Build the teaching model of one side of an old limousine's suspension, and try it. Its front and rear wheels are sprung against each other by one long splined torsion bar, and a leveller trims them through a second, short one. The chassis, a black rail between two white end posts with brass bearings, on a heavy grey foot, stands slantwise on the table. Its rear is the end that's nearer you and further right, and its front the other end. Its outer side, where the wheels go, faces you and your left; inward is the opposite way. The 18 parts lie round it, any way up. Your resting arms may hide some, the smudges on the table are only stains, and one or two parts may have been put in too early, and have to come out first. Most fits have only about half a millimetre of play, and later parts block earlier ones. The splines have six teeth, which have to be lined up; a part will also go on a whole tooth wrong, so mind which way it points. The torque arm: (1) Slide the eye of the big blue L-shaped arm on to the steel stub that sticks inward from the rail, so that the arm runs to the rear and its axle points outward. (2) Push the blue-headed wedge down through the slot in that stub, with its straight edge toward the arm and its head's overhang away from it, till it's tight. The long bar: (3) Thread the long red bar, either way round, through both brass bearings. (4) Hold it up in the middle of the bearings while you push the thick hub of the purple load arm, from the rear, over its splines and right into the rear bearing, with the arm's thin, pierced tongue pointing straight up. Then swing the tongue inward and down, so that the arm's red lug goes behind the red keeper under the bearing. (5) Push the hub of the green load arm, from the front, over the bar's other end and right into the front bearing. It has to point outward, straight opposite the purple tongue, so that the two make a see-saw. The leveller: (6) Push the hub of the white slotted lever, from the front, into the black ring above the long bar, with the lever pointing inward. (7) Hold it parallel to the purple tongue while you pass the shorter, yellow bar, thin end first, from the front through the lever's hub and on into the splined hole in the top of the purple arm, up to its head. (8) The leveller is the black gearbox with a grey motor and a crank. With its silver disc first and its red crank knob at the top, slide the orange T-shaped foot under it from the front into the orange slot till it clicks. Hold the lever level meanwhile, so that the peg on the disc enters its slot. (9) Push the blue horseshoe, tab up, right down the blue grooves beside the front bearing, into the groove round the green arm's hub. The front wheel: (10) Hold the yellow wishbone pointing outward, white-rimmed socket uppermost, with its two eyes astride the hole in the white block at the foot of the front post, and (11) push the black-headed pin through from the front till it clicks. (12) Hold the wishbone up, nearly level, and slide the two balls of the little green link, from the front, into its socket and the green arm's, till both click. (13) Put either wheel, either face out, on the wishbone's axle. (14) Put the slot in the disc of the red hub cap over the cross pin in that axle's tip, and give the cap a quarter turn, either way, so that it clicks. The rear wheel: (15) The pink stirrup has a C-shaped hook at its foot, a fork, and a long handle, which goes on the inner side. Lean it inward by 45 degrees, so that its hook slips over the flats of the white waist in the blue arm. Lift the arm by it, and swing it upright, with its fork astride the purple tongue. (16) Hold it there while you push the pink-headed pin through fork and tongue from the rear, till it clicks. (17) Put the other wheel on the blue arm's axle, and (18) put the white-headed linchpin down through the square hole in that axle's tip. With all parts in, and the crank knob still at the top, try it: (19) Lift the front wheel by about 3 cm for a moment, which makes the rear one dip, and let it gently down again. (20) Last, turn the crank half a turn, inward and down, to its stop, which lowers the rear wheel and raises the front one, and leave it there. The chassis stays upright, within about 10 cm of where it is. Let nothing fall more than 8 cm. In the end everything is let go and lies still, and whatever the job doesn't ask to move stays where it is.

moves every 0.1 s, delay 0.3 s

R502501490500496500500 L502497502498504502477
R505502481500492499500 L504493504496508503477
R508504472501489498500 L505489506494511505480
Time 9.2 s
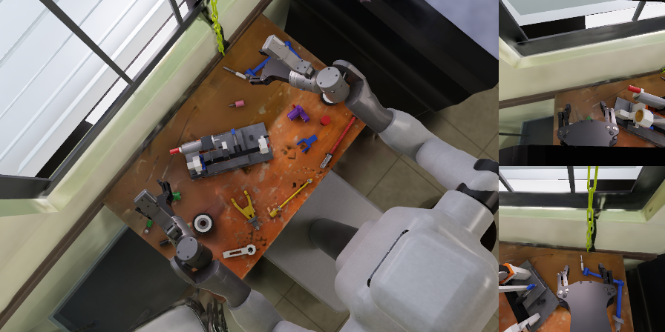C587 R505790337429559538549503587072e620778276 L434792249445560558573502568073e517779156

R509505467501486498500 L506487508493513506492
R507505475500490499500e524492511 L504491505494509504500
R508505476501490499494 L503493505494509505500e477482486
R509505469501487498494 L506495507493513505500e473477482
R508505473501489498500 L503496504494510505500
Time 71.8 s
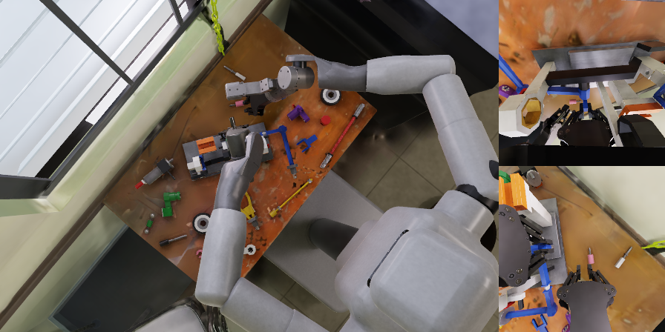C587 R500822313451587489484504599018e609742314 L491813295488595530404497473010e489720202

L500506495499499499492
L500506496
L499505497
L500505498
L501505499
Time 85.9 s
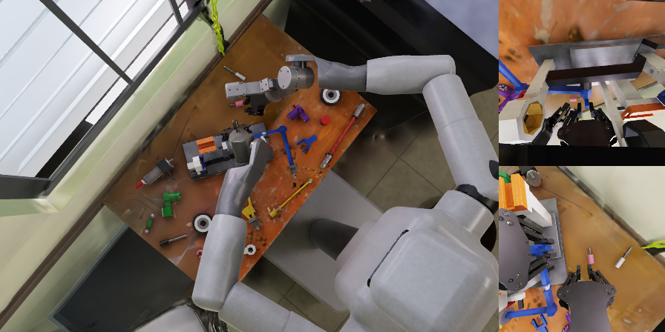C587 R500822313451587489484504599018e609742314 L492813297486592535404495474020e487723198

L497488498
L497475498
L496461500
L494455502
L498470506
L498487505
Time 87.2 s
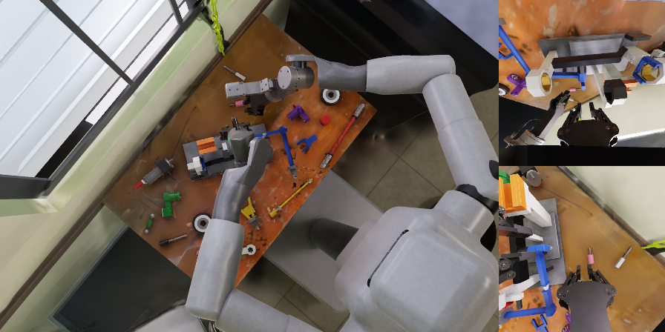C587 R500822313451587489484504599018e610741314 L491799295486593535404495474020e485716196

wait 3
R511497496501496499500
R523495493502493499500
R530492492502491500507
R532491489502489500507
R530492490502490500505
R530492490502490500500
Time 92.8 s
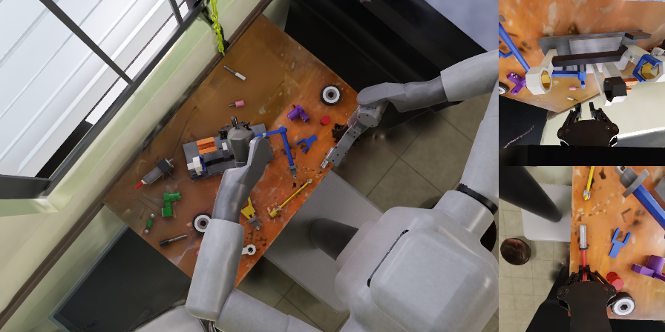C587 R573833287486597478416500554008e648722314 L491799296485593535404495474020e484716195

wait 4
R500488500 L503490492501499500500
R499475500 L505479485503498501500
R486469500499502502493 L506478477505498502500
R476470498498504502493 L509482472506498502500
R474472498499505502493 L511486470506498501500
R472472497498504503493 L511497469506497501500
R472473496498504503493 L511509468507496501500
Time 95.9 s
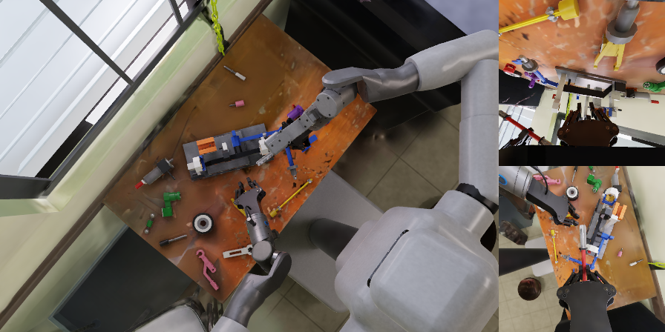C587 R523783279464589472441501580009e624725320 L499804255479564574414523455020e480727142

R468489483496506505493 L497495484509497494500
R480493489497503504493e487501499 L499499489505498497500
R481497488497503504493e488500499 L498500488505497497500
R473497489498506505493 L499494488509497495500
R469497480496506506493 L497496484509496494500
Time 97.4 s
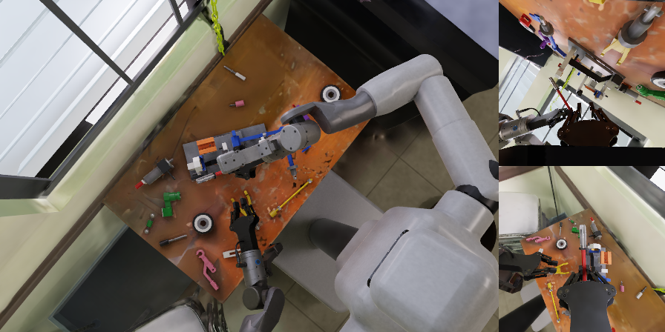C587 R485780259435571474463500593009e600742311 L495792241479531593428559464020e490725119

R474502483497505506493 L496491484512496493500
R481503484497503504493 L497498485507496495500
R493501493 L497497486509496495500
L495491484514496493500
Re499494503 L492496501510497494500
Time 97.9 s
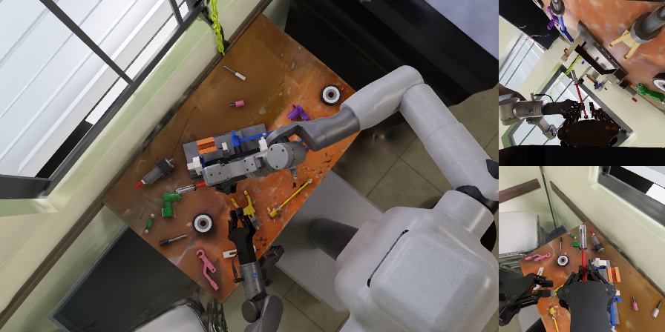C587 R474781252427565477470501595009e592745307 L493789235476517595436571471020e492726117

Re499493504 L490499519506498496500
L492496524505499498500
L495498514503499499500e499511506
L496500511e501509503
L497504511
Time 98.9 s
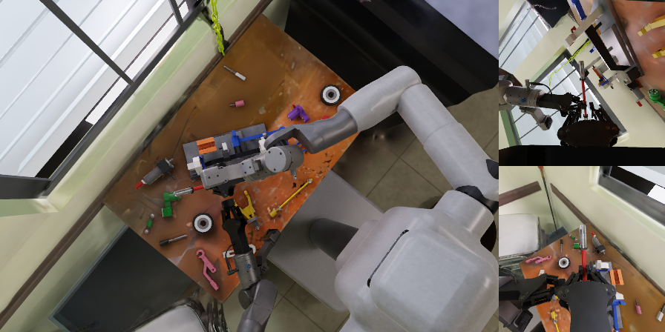C587 R473781252427564477470501596009e591745307 L487785244471501596444581482020e490734123

L497501507
L498500506
L499500503
Re500496502
Re500496502
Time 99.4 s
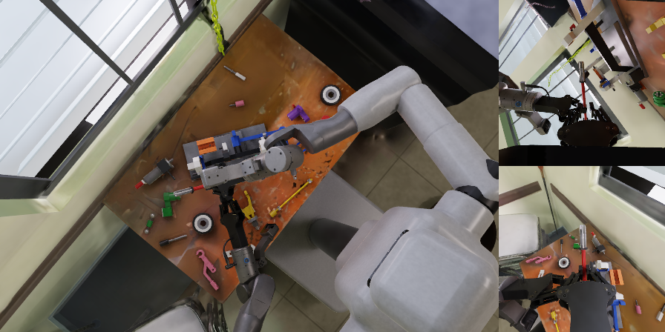C587 R473781252427564477470501596009e591744307 L486785247471501596444581482020e489735125

hold
hold
hold
L497500508
L495500514
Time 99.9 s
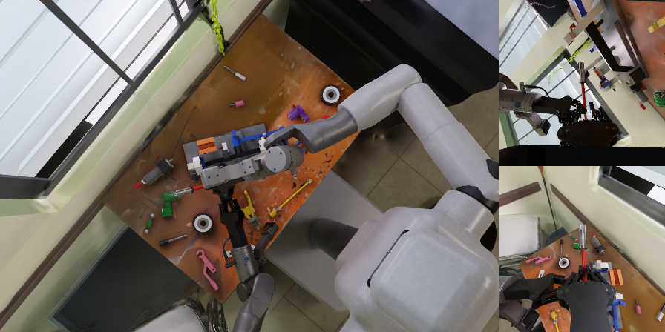C587 R473781252427564477471501596009e591744307 L486785247471502596444581482020e489736127

L495498515501499501500
L497499510
L498499508
L497499507
L497499507
L498500507
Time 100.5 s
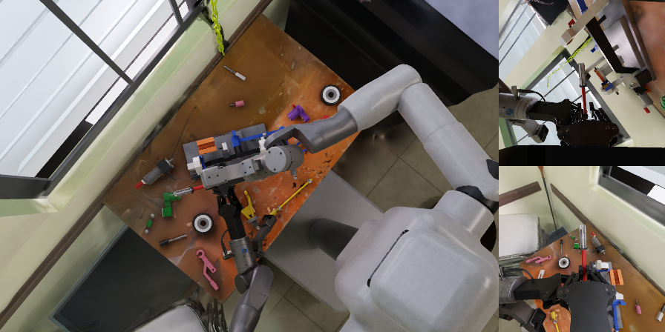C587 R473781252427564477470501596009e591744307 L485785253470501596444581482020e487738130

L498500507
L498500507
L498500504
hold
hold
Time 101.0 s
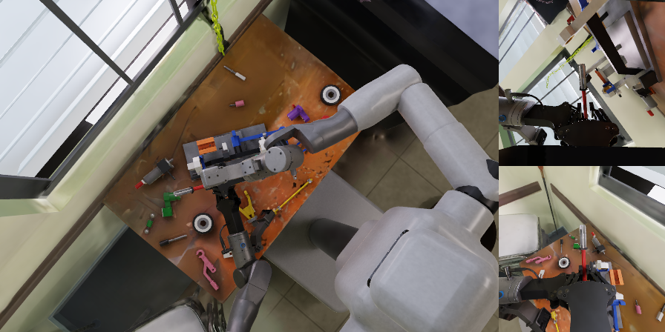C587 R473781252427564477470501596009e591744307 L483785257470501596444581482020e487739133

L500500500501500500480
L500500500501500500480
L500501500500500500491
L500501499500500500493
L500501499500500500493
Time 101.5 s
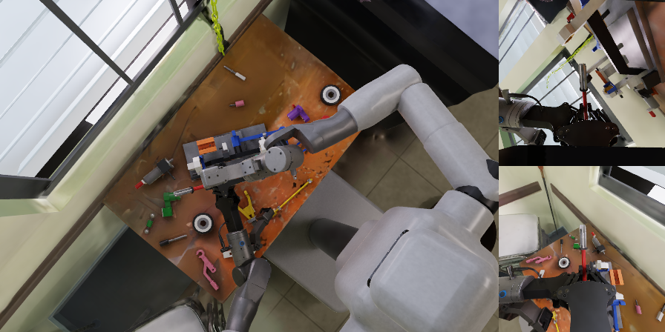C587 R473781252427564477471501596009e591744307 L483785257471500596444581483009e486739133

L500501499500500500493
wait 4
R500500500500500500517
R500500500500500500517
R500500500500500500513
hold
hold
hold
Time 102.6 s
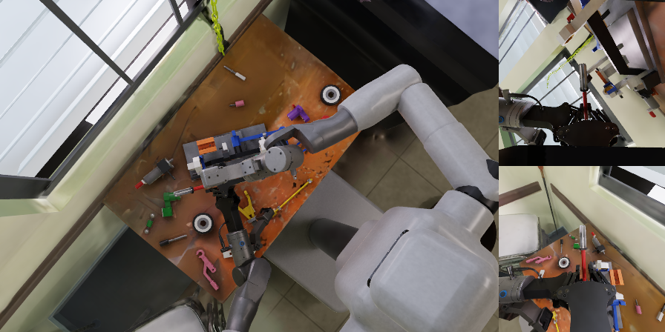C587 R473781252427564477470501596024e592743308 L483785257471500596444581483009e487739133

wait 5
R510492503
R519484506
R525487512499500502507
R528494517498500503506
R528500520498501503500
R526503520499501504500 L500502502501499497492
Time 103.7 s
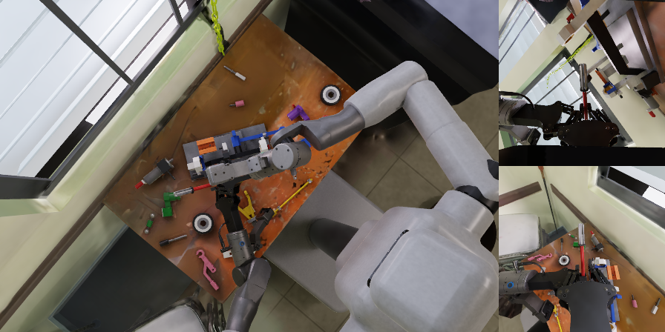C587 R479776255426563477470501596026e598742310 L483785257471500596444581483009e487739133

R526508521499500504500 L500505503502498495492
R528511522498500503500 L501506505502499494492
R519509514 L501504504501500496492
R518510514500499500500 L501505505503499495492
R522511517501497502500 L501508507504498491492
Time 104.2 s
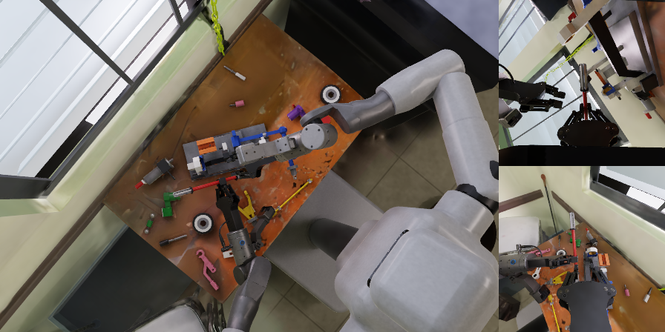C587 R493778266421557476471501596029e617739315 L483787258469500595449584483009e487741134

R526515524 L502511508504497490492
R518511513500499500500 L501506505502498494492
R517511513502497500500 L501507505502499493492
R522514517503496500500 L500509507504498490492
R526518524503497499500e525492496 L502511508505497490493
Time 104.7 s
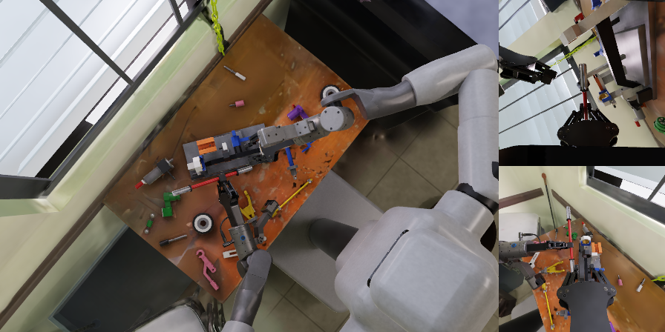C587 R502782275421556475469499595029e631734316 L483790260465500594460591486009e488746137

R517512514 L502507505503498494492
R516511515501498499500 L501507506502499493492
R520513518502496500500 L500509507504498490492
R525518525503496499500 L501510508505497490492
R517513515502498499500 L501508505502498493492
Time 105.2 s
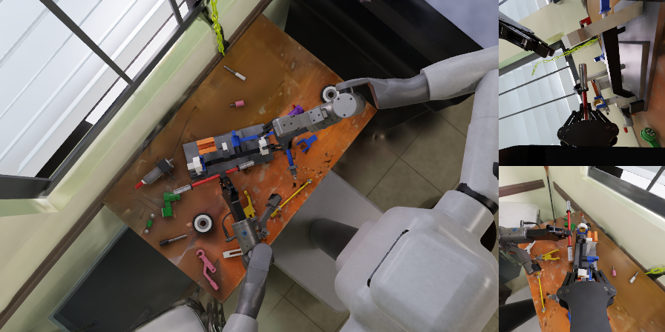C587 R512788282422556471462495593029e641731315 L483795263462500592476596490009e491752140

R517512515502498498500 L501506505502499494492
R522514517502496499500 L500508507504498492492
R525518524503496498500 L501510508504498490492
R517513515502498498500 L501506505502499494492
R515513515502497498500 L505502505502499497492
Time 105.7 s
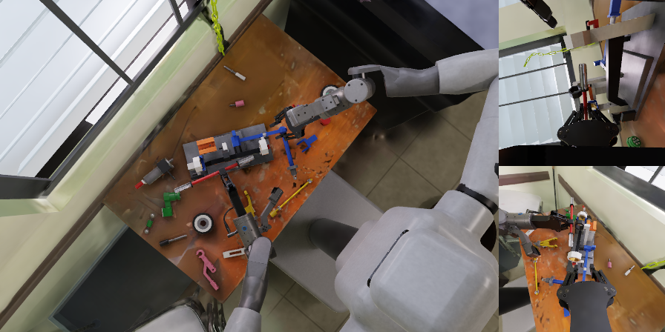C587 R522794292425558469456491590029e646726314 L483799266458500591491599495009e493757142

R521517517502495496500 L509502506502499497492
R525520523503495495500 L511503508501499497492
R515512515502497497500 L506502505
R514513515502497496500 L503501502
R518516515502494494500
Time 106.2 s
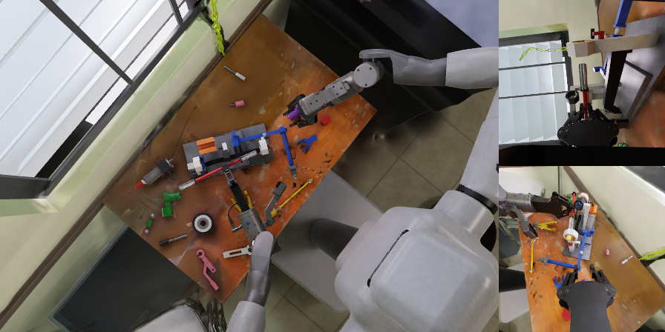C587 R533802301431564466448490585029e649724313 L485801269456501590498600498009e496760144

R518517517503495494500
R513513514502496496500
R511511510501497496500
R509509508501497497500
R507507506501498497500
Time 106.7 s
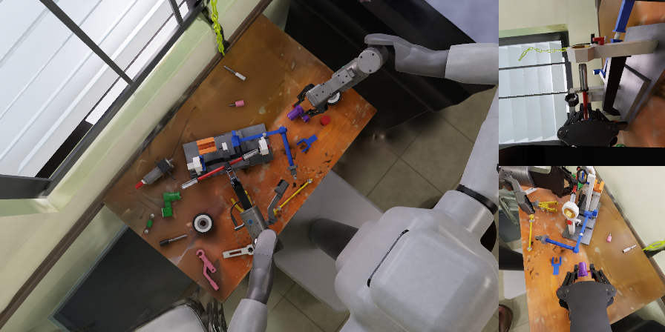C587 R541809309439571463441492581029e649724313 L486801269456501590499600498009e496761145

R505506505501498498500
R504505503501498498500
R505505503
R504505503500499499500
R505505503501498498500
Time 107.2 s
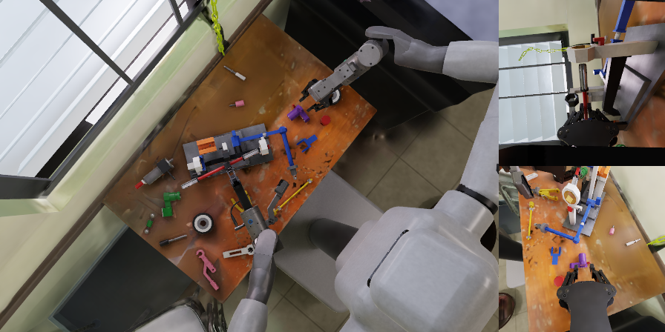C587 R545813312444574463438493578029e648725314 L486801269456501590499600498009e496761145

R504505502
R501502500
hold
R500501498
R500501498
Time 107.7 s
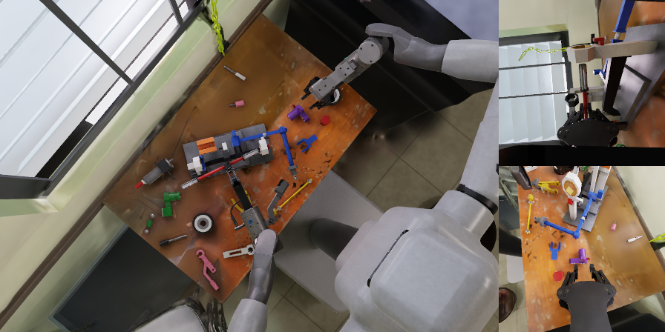C587 R546814314446576463437493577029e647725314 L486801269456501590499600498009e497762146

R500501498
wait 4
R495508495 L506500504501500499492
R490517492502501500500 L512501507
R488520490 L518500509
R489518489 L520500509
R494511494 L522501510
R499504498 L521501509
L512501505
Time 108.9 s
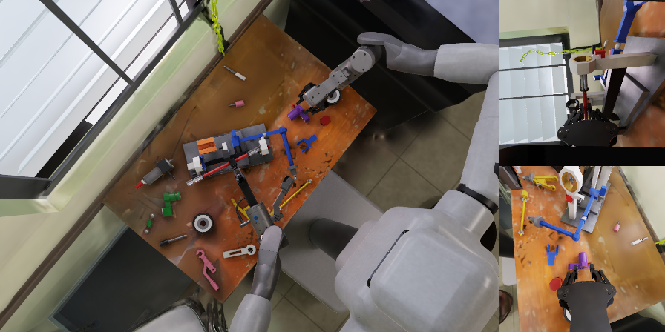C587 R541821311446576465437491577029e644728314 L492801272456501590500600499009e498764148

R500501501500500500471 L510501504
R500501501500500500471 L511501504
R500500501500500500483 L510500504
R500500501500500500485 L508501503
R500500501500500500485 L507501503
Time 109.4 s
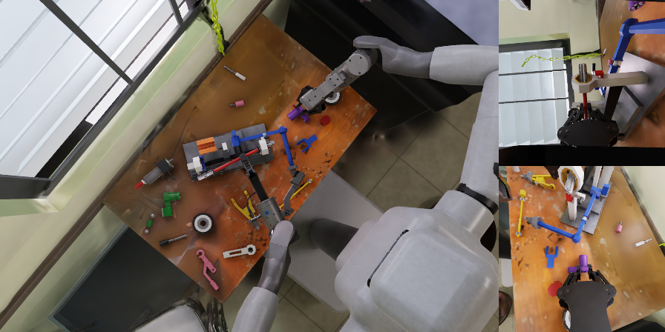C587 R541822310446576464437492577017e643730314 L499801276456501590500600499009e500767152

R500500501500500500485 L508501503
L507501503
L508500503
L508500503
L506501502
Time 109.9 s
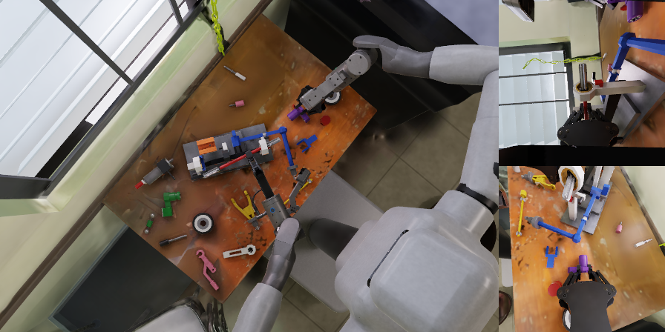C587 R541822310446576464437492577017e643730314 L502801277456501590500600499009e502768154

L503501500
hold
hold
hold
R500487500 L504500502500502500492
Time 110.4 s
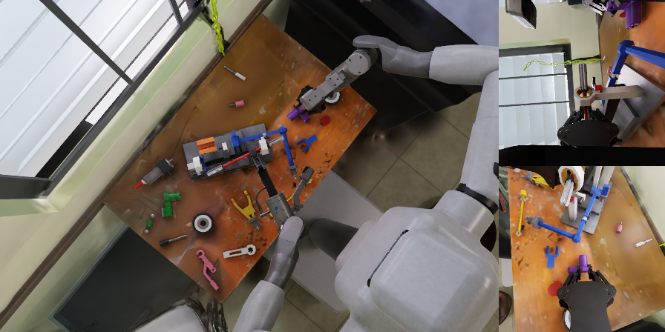C587 R541822310446576464437492577017e643729315 L504802278456501590500600499009e502769155

R500474500 L508500504500504500492
R494471506507497497490 L505499505500509500492
R491476512513494494490 L500498504501513500492
R486480512514492494490 L494498502500510501492
R485487512514492494490 L493499501500508501492
R485493511514492494490 L488499499500505501492
R487497512514492493490 L481499496
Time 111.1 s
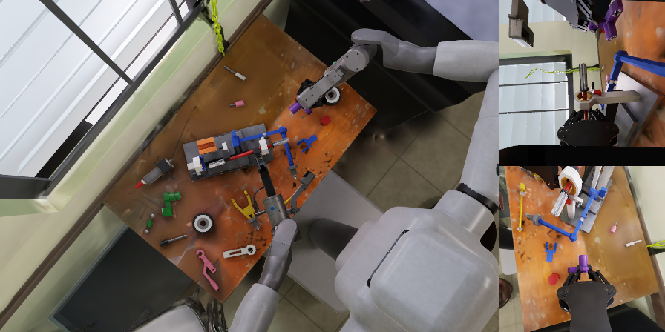C587 R540813315456586473431487571017e641726316 L506802280470501595501600499009e498765154

R487498512514492493490 L480498496
R487499513515492493490 L480497496
R488499512515492493490 L479498496
R488499512514492492490 L480498496
R488500513514492492490 L486497498
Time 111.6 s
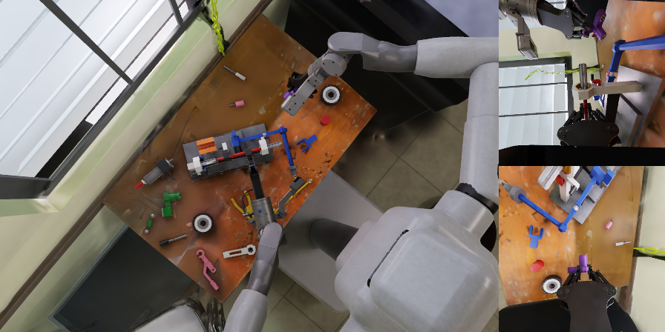C587 R534812323472596494419480556017e630726319 L500802278475502597501600498009e495761151

R488500513514492493490 L494497500
R489500513514492492490 L498498501
R489500513515492492490 L498498500
R488500513515492493490 L498498500
R489501513514492492490 L499498501
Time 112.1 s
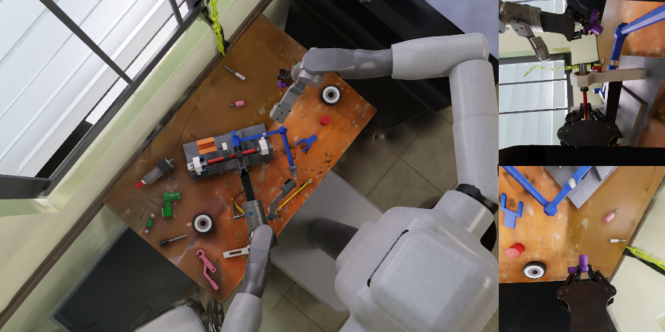C587 R529812331486597517410480538017e616725320 L495802277475502597500600498009e494760149

R490501513514493492490 L499498501
R489500513515492492490e468487495 L499498501
R490501514515492492490e467486493 L499498501
R489499516516492492490 L499498501
R490503515515492492490 L499498500
